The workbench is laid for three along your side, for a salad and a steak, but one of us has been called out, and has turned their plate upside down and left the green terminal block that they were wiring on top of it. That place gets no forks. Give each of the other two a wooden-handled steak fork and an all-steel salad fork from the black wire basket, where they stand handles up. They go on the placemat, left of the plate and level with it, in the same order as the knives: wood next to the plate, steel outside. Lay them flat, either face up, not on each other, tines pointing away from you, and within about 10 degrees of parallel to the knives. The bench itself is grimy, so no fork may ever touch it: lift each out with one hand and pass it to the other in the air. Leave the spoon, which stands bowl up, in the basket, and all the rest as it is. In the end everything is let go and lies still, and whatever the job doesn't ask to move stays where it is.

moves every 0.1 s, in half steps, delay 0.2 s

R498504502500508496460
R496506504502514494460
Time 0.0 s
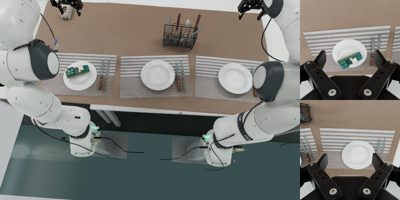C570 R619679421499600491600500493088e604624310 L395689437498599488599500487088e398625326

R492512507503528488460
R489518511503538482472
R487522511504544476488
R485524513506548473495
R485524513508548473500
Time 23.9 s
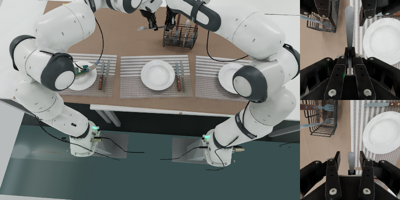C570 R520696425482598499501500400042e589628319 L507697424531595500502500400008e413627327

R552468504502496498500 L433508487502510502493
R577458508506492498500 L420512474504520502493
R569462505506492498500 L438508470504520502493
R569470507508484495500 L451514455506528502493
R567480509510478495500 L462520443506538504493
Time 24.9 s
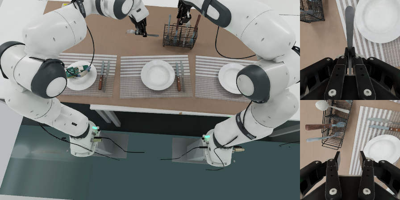C570 R536690430486599502516505401042e592627318 L492703417525597498478504403008e409624320

R574514529517460487500 L463534429509556507493
R574514529517458487500 L463534431509556507493
R574512529515458487500 L463532431508556505493
R576512529515458487500 L461532431506556506493
R576512529515458485500 L461532433506558506493
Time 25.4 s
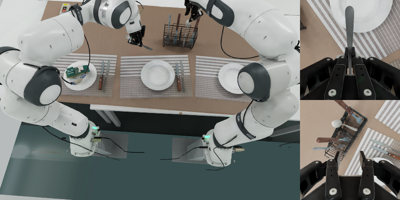C570 R550692438492599509544511411042e594627318 L485711406518598493444505417008e406623313

R574514529515458485500 L461532433506558506493
R574514529513458485500 L461532433504558506493
R572514529513460483500 L461532433504556504493
R574514531513460483500 L459532435502556504493
R573514533513460483500 L459532435502558504493
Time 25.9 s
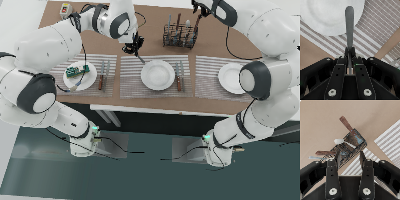C570 R562693444497599514564513425042e595627319 L479717396512599491421504439008e404622308

R573516533511458483500 L459532435502558502493
R573516533511458481500 L459536435500558502493
R571518535511458481500 L459540435500556502493
R562516532509464483500 L464552442500550500493
R552516526507470485500 L472556452500542498493
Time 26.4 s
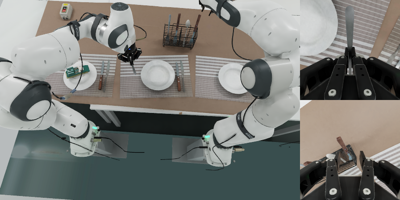C570 R577695451504598522584508446042e597627319 L472725385504599487404500472008e401622303

R542514521505476488500 L479554465502532498493
R531510516505482492500 L488550479504522496493
R523508510504486494500 L493542488504516496493
R521508509504488494500 L498536494504512496493
R519508507504490494500 L502532498504508496493
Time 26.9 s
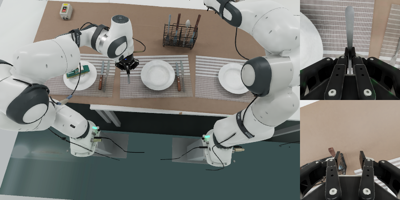C570 R585697456508596525592503461042e598627321 L467735377499599484400498492008e400622301

R517508507504492496500 L504528502504508496493
R514508505504494496500 L506526502504506496493
R514508505504494496500 L506526504502506496493
R516508505504494496500 L506528504502506496493
R516508505502494498500 L508528503502506496493
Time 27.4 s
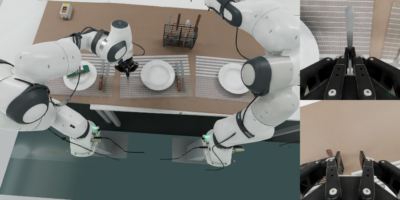C570 R586697457509596526593501464042e598627321 L466739376499599485400498494008e400622301

R514508503502494498500 L508522503502506496493
R512508503 L508516503502506496493
R508506503 L508512503502506496493
R508506503 L508508503502506496493
R508506503 L508508503502506496493
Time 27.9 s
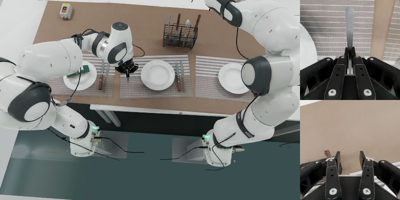C570 R587697457509596526594500466042e598627321 L466742376499599485400498495008e401622302

R508506503 L508508503502506496493
R508506503 L508508503502506496493
R506506502 L508508503502504496493
R504504500 L506508502
L504506502
L504504500
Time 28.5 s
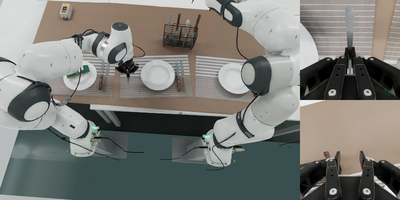C570 R588698458509596527594500467042e598627321 L467742377500599486400499496008e401622303

L504502500
L504502500
L502502502
L502502502
hold
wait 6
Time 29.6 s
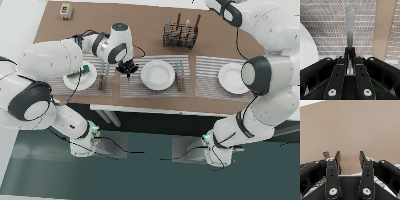C570 R588698458509596527595500467042e598627321 L467743377500599486400500497008e401622303

hold
R482506497 L502512498
R466514496 L502526498
R438526497 L502540498
R418534498 L500550498
R420534500 L502544498
R426546507 L502540498
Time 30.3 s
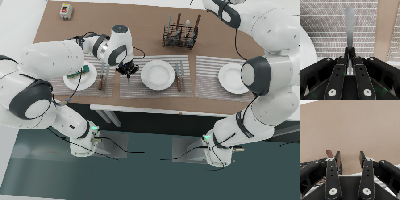C570 R584700457509596528595500469042e598627321 L467746377501599486400500497008e401622305

R437552515 L504532500
R453546517500506502500 L504522500
R471550520500506502500 L502518500
R484548523500506502500 L502516498
R492546523500506502500 L502514498
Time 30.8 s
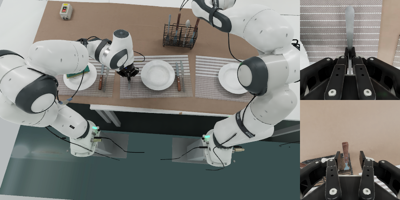C570 R573706456509596528595499470042e595628323 L467754377500599486400500497008e404622309

R493534519500506502500 L502510498
R495530518500506500500 L504508498
R497526516500508500500 L504508498
R497526516500508502500 L504506498
R497526516500508502500 L502506498
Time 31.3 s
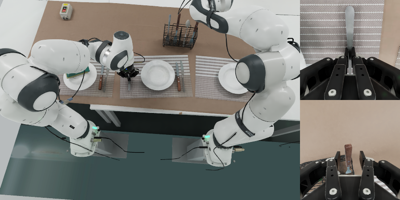C570 R572713458509596527596499471042e595630326 L467756377500599486400500497008e405622310

R499526516500506502500 L502504498
R499526518500506502500
R499526518500506502500
R499522516500506502500
R499516514500506500500
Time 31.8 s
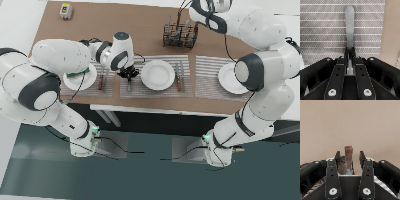C570 R572716459509596527595500470042e595630327 L467757377500599486400500497008e405622311

R499512514500506500500
R499508512502506500500
R499508512502508502500
R497508512500508502500
R499508510500508502500
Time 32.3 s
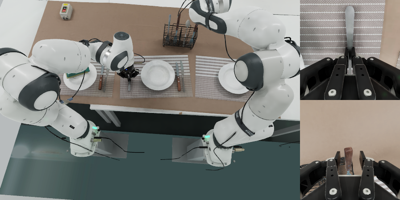C570 R572717459509596528596499471042e595631328 L467757377500599486400500497008e405622311

R499508510500506502500
R499508510500506502500
R499508510500506502500
R499508510500506502500
R499508510500506502500
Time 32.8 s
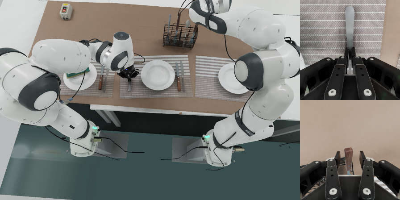C570 R572717460509596528595499470042e595631328 L467757377501599486400500497008e405622311

R497508510500506502500
R497506510
R497504508
R499500508
R499498508
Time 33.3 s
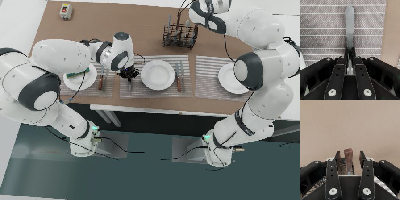C570 R572718460509596528595500468042e595631329 L467757377501599486400500497008e405622311

R499496508
R498496506
R498496506
R498496506
R498496506
R498496506
R498496506
R498498506
R498500504
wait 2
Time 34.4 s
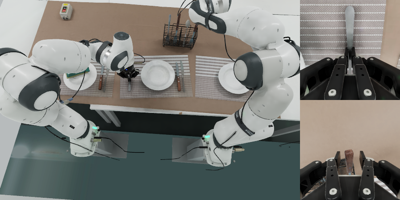C570 R572718461509596528595501468042e595631329 L467757377501599486400500497008e405622311

hold
hold
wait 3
R500500498498500498460 L500500500500500500517
R500500498500500500460 L500500500500500500517
R498500500500500500460 L500500500500500500517
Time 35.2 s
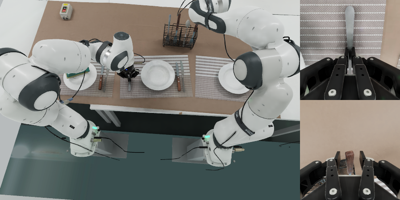C570 R572718461509596528595500468042e595632329 L467757377501599486400500497008e405622311

R498500500500500500476 L500500500500500500507
R498500500500500500484
R498500500500500500484
R498500500500500500484
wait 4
R498482502 L500478500
R500466504 L500454500
R501432510 L500410502
R503404512 L500370502
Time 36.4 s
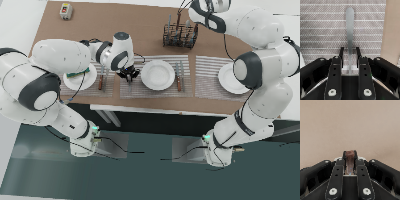C570 R572717461509596528594500467016e595632329 L467757377501599486400500497024e405622310

R503382514 L499342510500490500516
R501372514 L497332518502480500516
R495374510498498504490 L494356532502466500515
R486382507498500506490 L495382542502456500500
R466414496495506512490 L498414552500448498500
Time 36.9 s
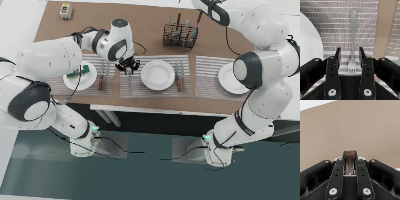C570 R574699464512595528593499464016e594632330 L468736380502599487400501493038e400622302

R447444488493514519490 L500436556498444498500
R426480475492526527490 L502446558496444498500
R411504468492534531490 L504448560494442498500
R405516459490540533490 L507450564492442497500
R402518453488542533490 L507450566492442497500
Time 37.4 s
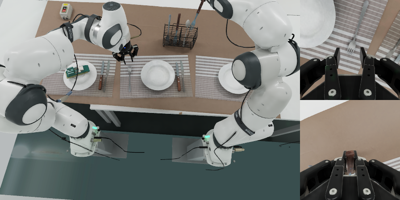C570 R568685462508596525589504455016e593632330 L469722390509599492407505463040e398622300

R404518449486542533490 L507450568492442497500
R406518445486544531490 L509450566490442497500
R408518443484544531490 L509450566490442495500
R409518440484544529490 L509450566490444495500
R411518438482544529490 L507450566488444495500
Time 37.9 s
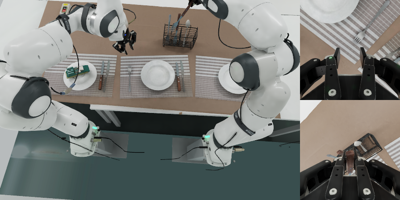C570 R551688455497598518570515431016e591632330 L470714402516599495426508433040e400622304

R411516436482544527490 L507448566488444495500
R413516436482544527490 L507448566485444493500
R413514434480546528490 L509448568485444493500
R413512434480546526490 L507450568485444493500
R417510438480544524490 L507452566485446493500
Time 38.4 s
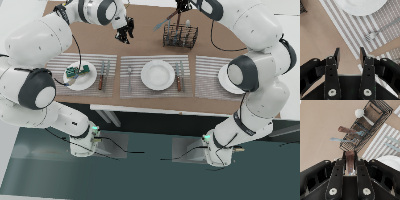C570 R535691447487599510544515411016e589632329 L471706414523597498453509412040e402622309

R440506450485530519490 L505462548488460495500
R449504456487526517490 L505466540488464495500
R455502459489524517490 L504470534488468497500
R455502461489524517490 L502470532488470497500
R461500465491520515490 L502474526488474497500
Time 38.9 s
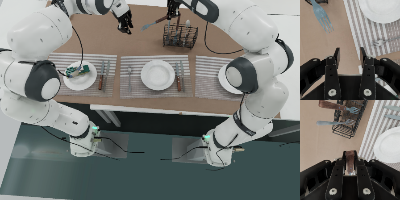C570 R522694439480598503520508402016e587632328 L473700424528596501479507402040e404623315

R466500468493516515490 L500476524490478499500
R472498472495514512490 L499480520490482499500
R474498474495512512490 L499480516490484499500
R476498474495512512490 L499480516490484499500
R476496476497510510490 L499482514492484499500
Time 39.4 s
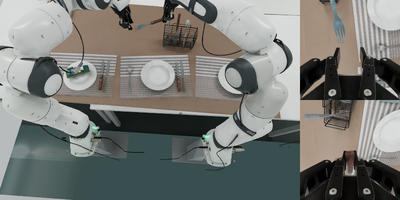C570 R516695436476597500509503400016e586632328 L473697428531595502492504400040e404623317

R478496476497510510490 L499482514492486501500
R478496476497508510490 L499484512492486501500
R482496479499506510490 L499486508492490501500
R487496483499504510490 L498488506492492501500
R491494485501502510490 L498490502492494501500
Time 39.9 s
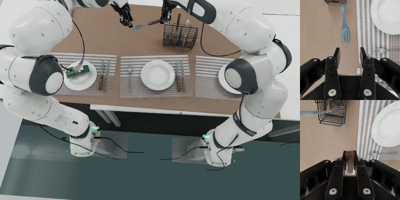C570 R513696434474597499503500400016e586632328 L474695431532595502498503400040e405624319

R493494484501502508490 L498490502494494500500
R493494484501502508490 L498490502494494502500
R493494484501502508490 L496490500494494502500
R493494484501502508490 L496490500494494502500
R493494484501502508490 L496490500494496502500
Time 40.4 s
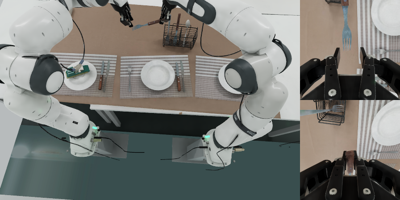C570 R512696434473596499502499400016e586632328 L474695431532595502499502400040e405624319

R493494484501502508490 L496490500494496502500
R493494484501500508490 L496490500494496502500
R493494484501500508490 L496490500494496502500
R497494484500500506490 L496490500494496502500
R499496484 L498490502496496502500
R499496486 L498494504
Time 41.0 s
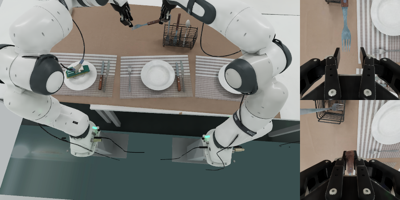C570 R512696434472596499501499400016e586632328 L474694431532595501500501400040e405624320

R499496486
R499496486
R499494486
R499494486
R499494486
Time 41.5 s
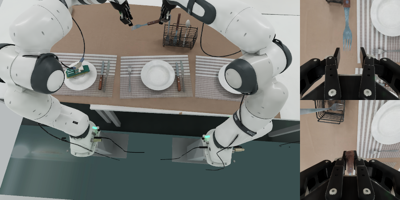C570 R512696434472596499501499400016e586632328 L473693431532595500501500400040e405624320

R499496486
R499496486
R501496488
R501496490
R501498492
R501498492
R499498492
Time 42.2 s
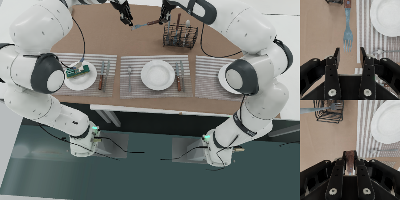C570 R512695433472596499501499400016e586632327 L474693431532595500502500400040e405624320

R499498492
R499498492
R499498492
R501498492
R502498494
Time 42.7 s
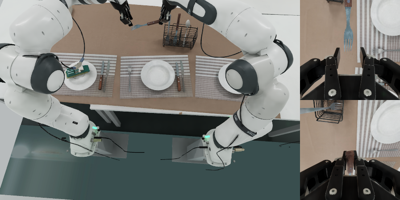C570 R511696433471596499501499400016e586632327 L473694431531595500501500400040e405624320

R504498496
R502498498
hold
hold
hold
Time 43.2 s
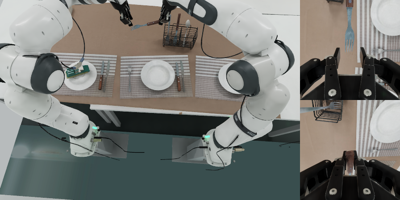C570 R511695432471596499501499400016e586631326 L473694431531595500501500400040e405624320

L520496499
L538494499504500498500
L564488499506500498500
L584486502510498495500
R504500500 L579488506510498495500
L579494508510498495500
L571500511510498495500
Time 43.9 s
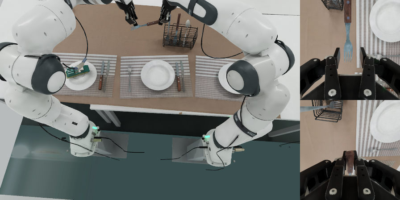C570 R511695432470595499501499400016e586631326 L482691430532595502502501400040e406624321

L555502512508498497500
L547510513508498497500
L541514513506500498500
L533514512506500498500
L527516512
